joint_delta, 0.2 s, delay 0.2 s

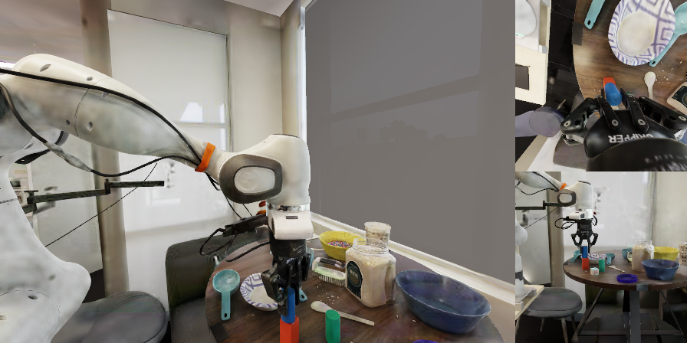R joints -14 -15 -1 -133 -1 117 58, 447 -118 94, 0 0 -100, 95 32 0, 39. Camera 216 -460 400, 43 90 -7, 90 -44 -2

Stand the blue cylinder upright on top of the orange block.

R500493500524501470500526
